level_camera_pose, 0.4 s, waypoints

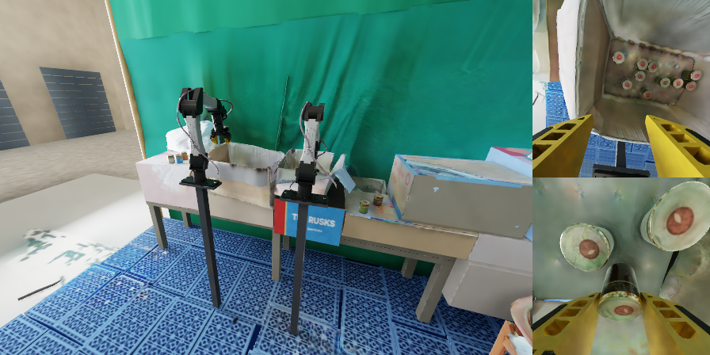R 255 491 1096, -2 100 -5, 96 0 -28, 47. L -289 288 1299, 5 96 27, 98 0 -19, 63. Camera 767, 0 38 92, 100 0 0
R564623524498600495596500472047 L428572575505596527598500481063

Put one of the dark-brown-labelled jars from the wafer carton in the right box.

R562627519496599488596500473035 L428572575505596527598500481064
